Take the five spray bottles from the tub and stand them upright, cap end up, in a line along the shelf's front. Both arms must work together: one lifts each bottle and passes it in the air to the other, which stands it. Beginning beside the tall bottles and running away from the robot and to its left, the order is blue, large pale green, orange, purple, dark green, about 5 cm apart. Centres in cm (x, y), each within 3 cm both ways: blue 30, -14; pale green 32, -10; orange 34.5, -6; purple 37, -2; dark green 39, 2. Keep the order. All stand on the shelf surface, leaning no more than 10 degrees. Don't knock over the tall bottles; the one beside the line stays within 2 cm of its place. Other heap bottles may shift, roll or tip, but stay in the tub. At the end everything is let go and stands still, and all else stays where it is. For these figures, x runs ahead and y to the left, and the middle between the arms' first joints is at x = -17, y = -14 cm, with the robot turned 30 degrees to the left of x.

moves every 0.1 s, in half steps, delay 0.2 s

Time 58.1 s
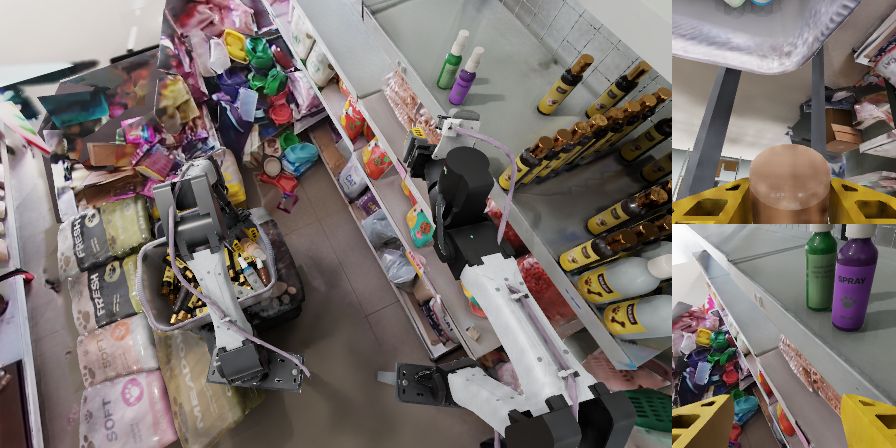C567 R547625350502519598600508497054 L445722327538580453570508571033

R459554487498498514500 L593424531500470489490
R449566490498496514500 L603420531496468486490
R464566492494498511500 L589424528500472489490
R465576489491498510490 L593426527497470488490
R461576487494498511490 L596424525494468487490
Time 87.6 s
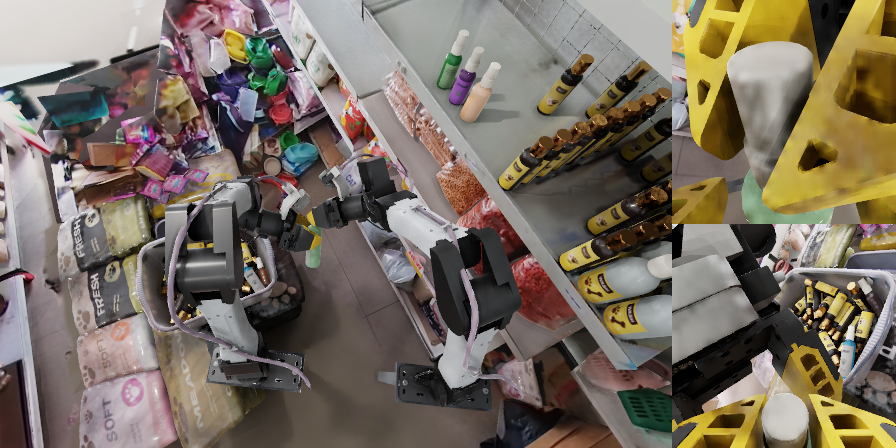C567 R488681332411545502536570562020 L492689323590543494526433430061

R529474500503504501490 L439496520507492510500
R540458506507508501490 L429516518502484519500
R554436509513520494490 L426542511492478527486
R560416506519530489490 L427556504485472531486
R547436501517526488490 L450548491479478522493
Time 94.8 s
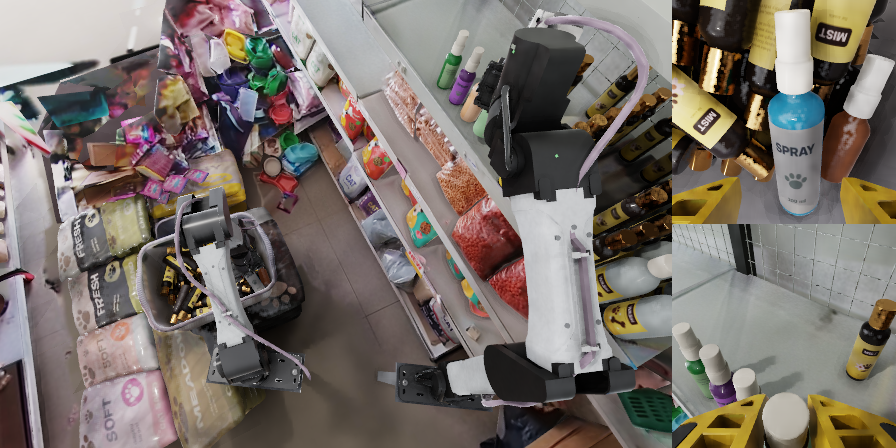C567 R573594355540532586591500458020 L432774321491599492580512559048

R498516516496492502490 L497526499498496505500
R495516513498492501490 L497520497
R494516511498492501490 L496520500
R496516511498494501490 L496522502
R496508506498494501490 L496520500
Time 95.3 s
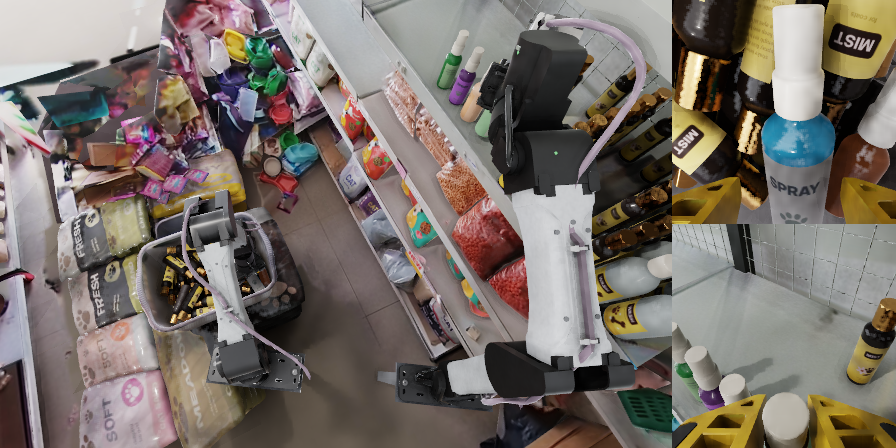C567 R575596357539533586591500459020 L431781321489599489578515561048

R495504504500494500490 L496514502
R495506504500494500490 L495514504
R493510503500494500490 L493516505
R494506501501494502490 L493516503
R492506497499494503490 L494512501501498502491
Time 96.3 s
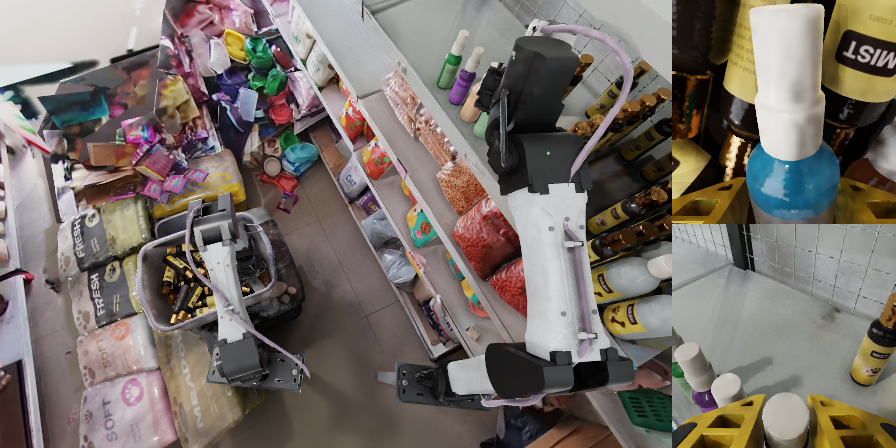C567 R576599358539532586591500459020 L431786321488599489578516561039

R494504496
R494504496
R495504498
R497504499
hold
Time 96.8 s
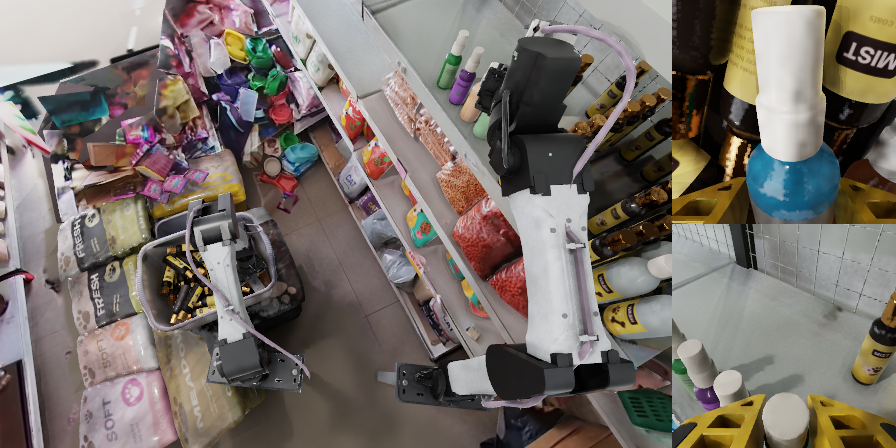C567 R576599358538533586592500460020 L431786321488599489577516561039

hold
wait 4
R498502501500500500530 L499502498500502500461
R498502501500500500530 L499502498500502500461
R501500502500500500521 L498500496498500501465
R503486501 L498500496498500501465
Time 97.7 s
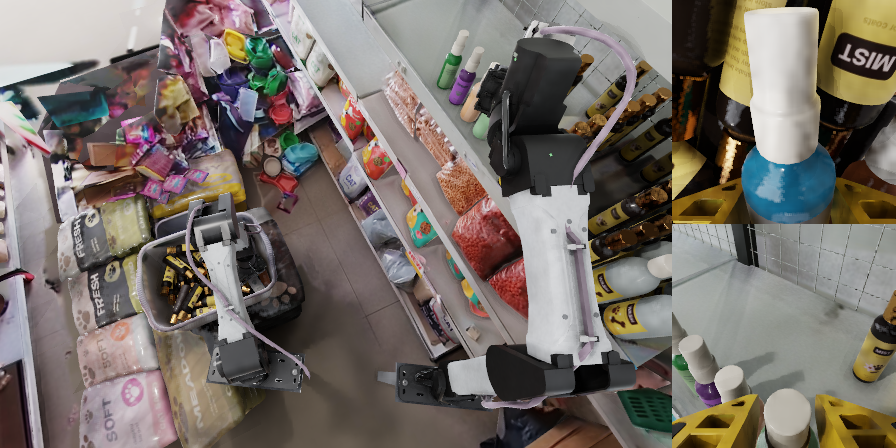C567 R575600358537535586592499461038 L431786321488599490578515561035

R503486501 L498500496498500501465
R503486501
R499482494 L500488500
R499478487 L501476502
R494476476 L502456504
R493472464506504499500 L501436508
R484466450507502501500 L504410514502504499490
R481470438 L509394525507506495490
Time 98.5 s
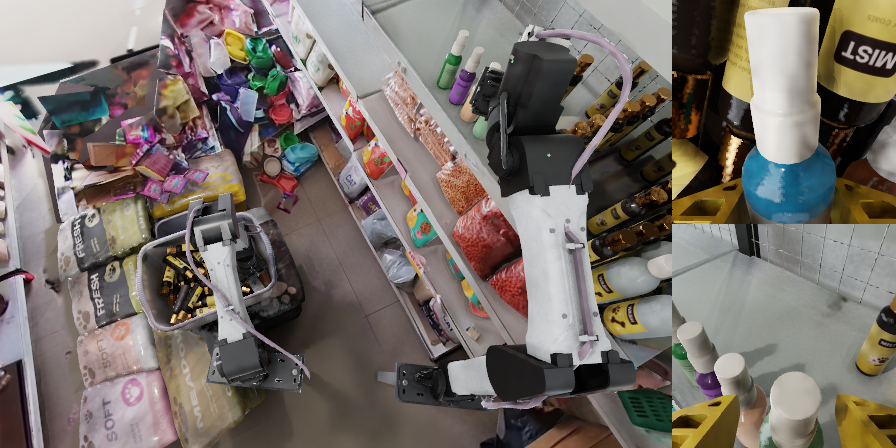C567 R575601357536536586592499462048 L431785320488599489577517561035

R472498442500496504500 L515386533516516486490
R462524453495488509500 L520384539523528479490
R470532472494490507500 L520412535521526478490
R461544480491482510500 L525416533522530475490
R450554481491474515500 L532410527522534471490
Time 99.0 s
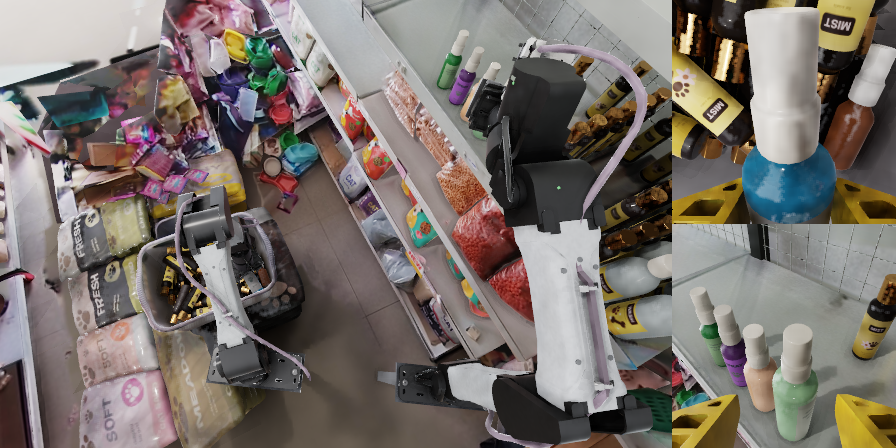C567 R569598347532535588594500466048 L432769320490599491582513555035

R456540485495478513500 L528420525520528476490
R450540485496474515500 L532412534525530473490
R444546488497472517500 L542408525524534470490
R454540490496476515500 L537422519521528473490
R448544490494474516500 L540416526525530473490
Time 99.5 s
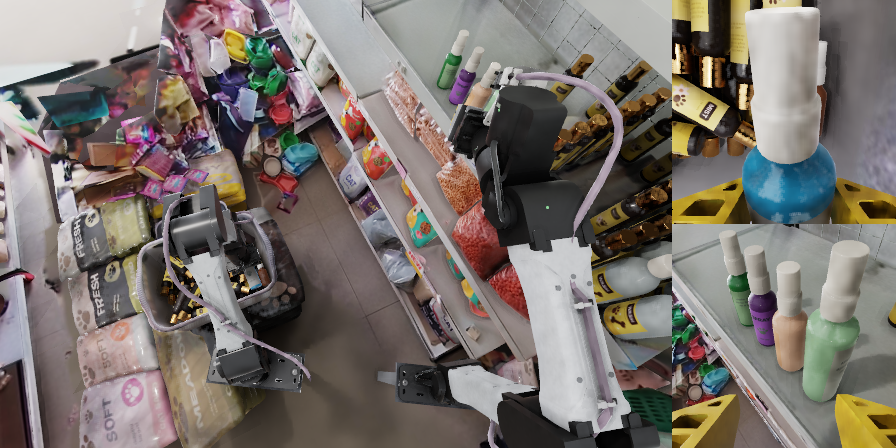C567 R563607344519542589597504478048 L435757323501600500591499541035

R442550488495470518500 L548410520526534469490
R451540489496474515500 L541420519523528472490
R447544489494472516496 L547416523525532472490
R442548488494470516500 L556412517526534469490
R453542488495474513500 L550422513524528474490
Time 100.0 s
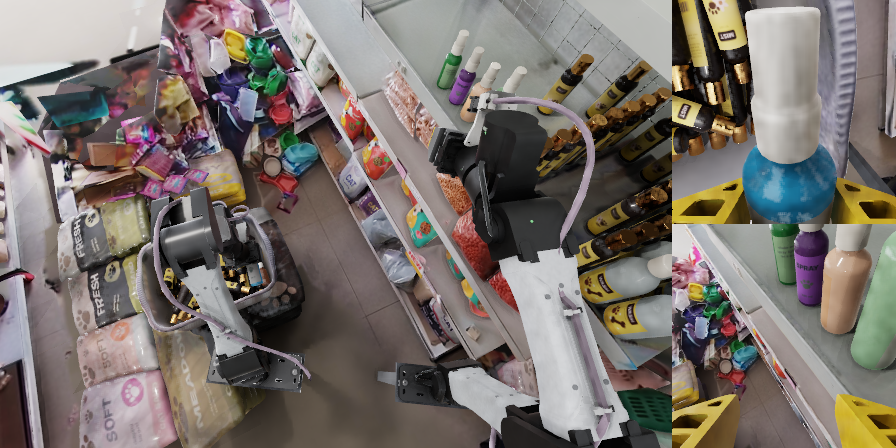C567 R555617342501547588599511493048 L441746324515599507596484525035

R449546488493472514500 L555416520527530473490
R443550486494468516500 L563412514527536468490
R453540488495474513500 L556424512525530472490
R450546485493472514500 L562418516528532470490
R445550485494468516500 L572414510527536468490
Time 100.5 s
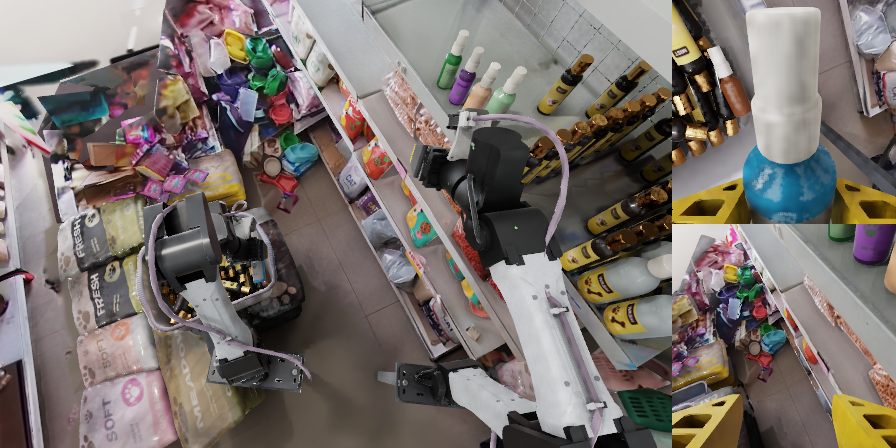C567 R547627341484550585598519508045 L447735324529595512595470507035

R454542485492474512500 L563422509525530472490
R450546485492470512500 L572418514530532469490
R445550485493468514500 L581414510528536466490
R454550485491472510500 L571424508526530471490
R450556485490470511500 L576418512530534469490
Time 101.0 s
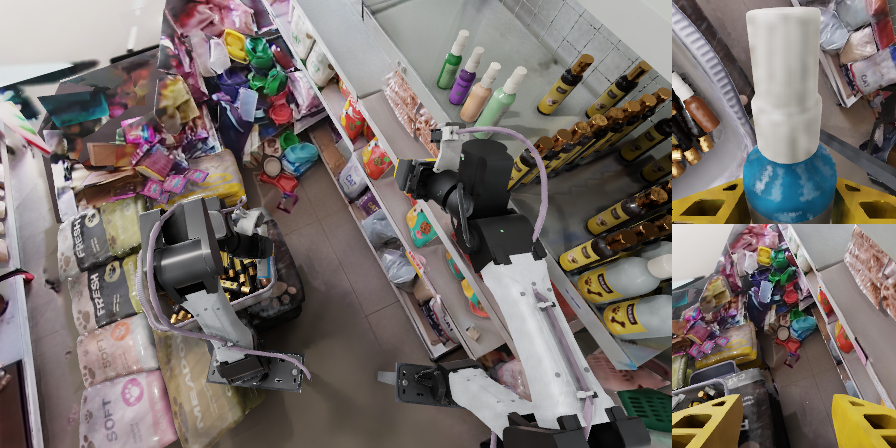C567 R539635339467551580594528522045 L455726325542590514590459488035

R442560488490466513500 L581410510530536465490
R451560489490472511500 L570420510527530468490
R448568486488470512500 L572412519532532468490
R443566484489466514500 L577404521535534465490
R451558484489472509500 L566410525533528470490
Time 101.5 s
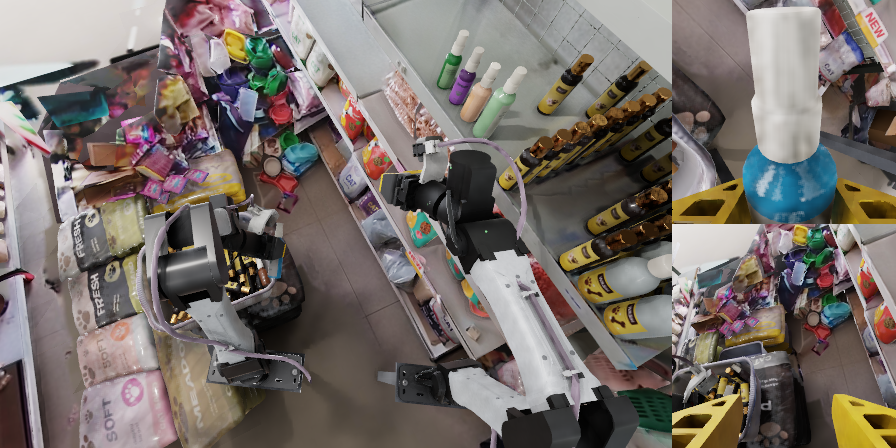C567 R532644337451550571587536535045 L465719323557582510580448470035

R450566481487470510500 L568404531538530468490
R444564483489466514500 L575398526537534464490
R453556483490472511500 L565408524534528468490
R451564478488468512500 L570402524537530466490
R449558479489466514500 L572396520537532464490
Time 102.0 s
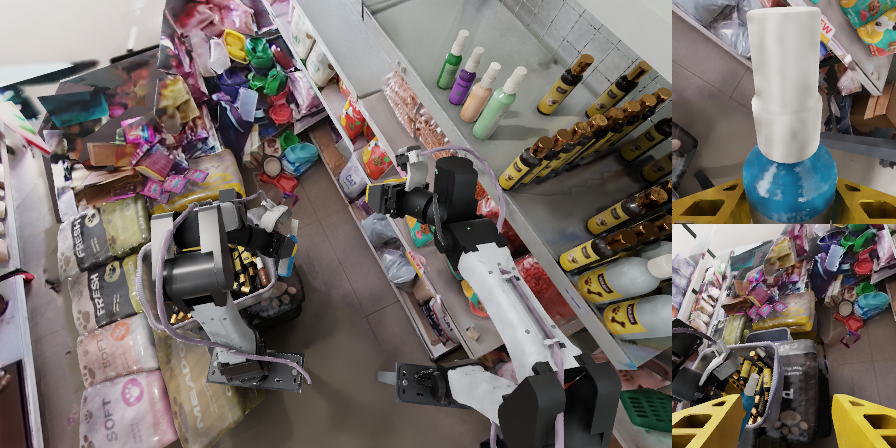C567 R524653336437549560577544546045 L475710322568573505566442452035

R456552480490470511500 L566404521534526468490
R457552477488470512500 L563406523537528464490
R461544480490470513500 L558408518534528463490
R463542481490470511500 L556412519533526466490
R467538480490470511500 L554422518533526466490
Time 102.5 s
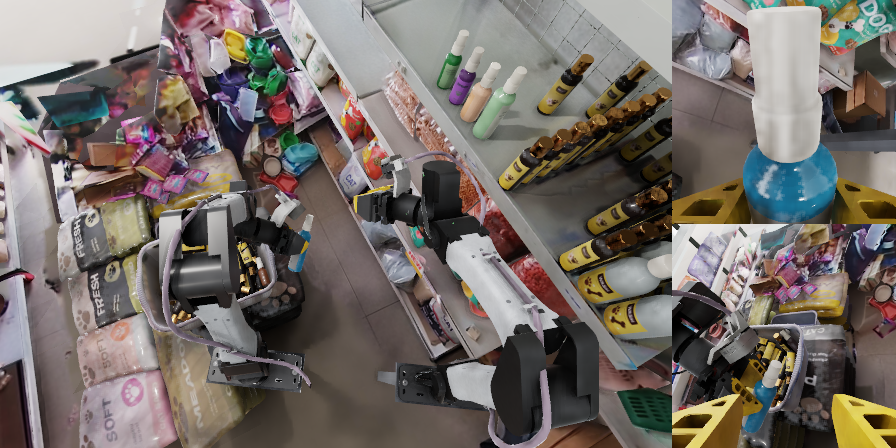C567 R517662335425547546566551555045 L484702323577564499549440437035

R470526483494472511500 L549432511528524466490
R474518485496474511500 L544440511527522466490
R476510491499476512500 L540444511523518468490
R481502496500482509500 L534448513521514473490
R483502497500484509500 L532448514521512473490
